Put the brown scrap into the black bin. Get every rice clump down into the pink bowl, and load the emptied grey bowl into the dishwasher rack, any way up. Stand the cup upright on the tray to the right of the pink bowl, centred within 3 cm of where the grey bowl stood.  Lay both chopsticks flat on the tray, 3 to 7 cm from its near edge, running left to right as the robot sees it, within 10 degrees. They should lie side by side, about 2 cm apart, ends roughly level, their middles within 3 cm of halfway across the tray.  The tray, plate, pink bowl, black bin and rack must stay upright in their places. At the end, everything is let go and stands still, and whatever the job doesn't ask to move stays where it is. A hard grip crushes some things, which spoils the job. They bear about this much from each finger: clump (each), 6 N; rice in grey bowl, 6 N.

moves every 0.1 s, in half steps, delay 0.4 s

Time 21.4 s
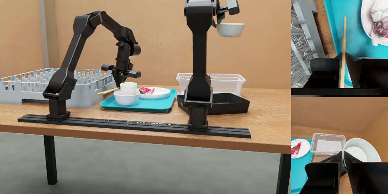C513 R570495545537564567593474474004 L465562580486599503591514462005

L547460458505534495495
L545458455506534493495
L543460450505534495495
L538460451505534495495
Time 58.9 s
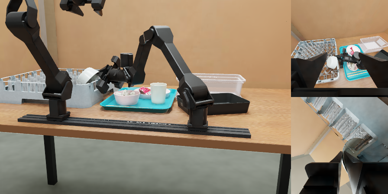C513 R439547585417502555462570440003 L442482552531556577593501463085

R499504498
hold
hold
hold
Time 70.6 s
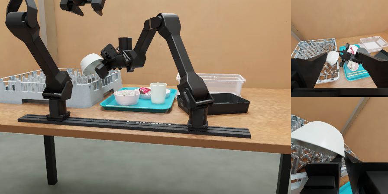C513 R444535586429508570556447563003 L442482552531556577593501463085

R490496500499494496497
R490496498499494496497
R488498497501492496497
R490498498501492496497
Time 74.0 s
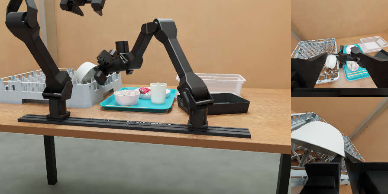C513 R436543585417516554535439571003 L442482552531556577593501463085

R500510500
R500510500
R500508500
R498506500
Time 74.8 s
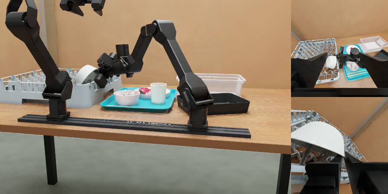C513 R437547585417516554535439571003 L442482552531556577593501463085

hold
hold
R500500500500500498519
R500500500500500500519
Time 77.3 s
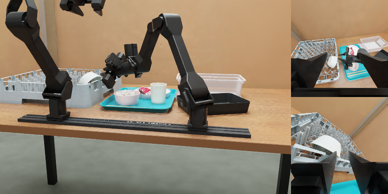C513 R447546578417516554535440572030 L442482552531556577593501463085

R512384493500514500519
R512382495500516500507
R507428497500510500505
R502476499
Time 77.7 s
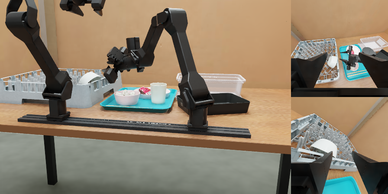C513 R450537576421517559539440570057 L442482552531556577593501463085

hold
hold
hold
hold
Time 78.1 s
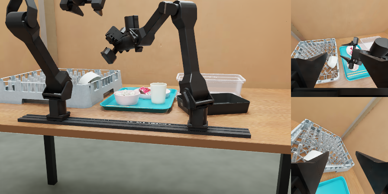C513 R452518575426516565544439566070 L442482552531556577593501463085

hold
hold
hold
hold
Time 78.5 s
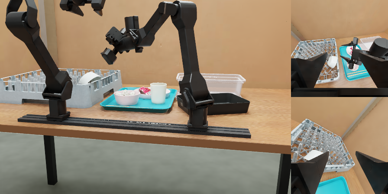C513 R452519575426516565544439566070 L442482552531556577593501463085

hold
hold
hold
hold
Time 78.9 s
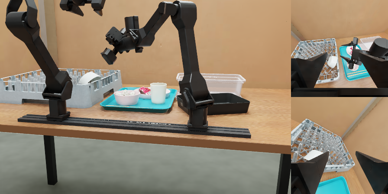C513 R452519575426516565544439566070 L442482552531556577593501463085

hold
hold
hold
hold
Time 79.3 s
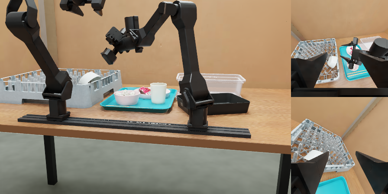C513 R452519575426516565544439566070 L442482552531556577593501463085

done
